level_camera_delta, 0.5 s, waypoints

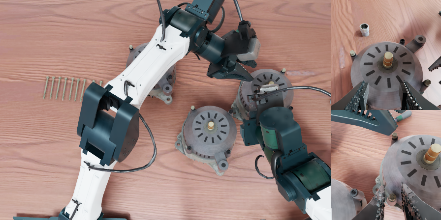R 157 756 284, -13 58 81, 99 0 16, 18. L 146 731 367, 81 53 -27, -30 -3 -95, 29. Camera 921, -6 93 35, 100 7 0

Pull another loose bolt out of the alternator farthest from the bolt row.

R500506500498500499500 L522502490501507496501
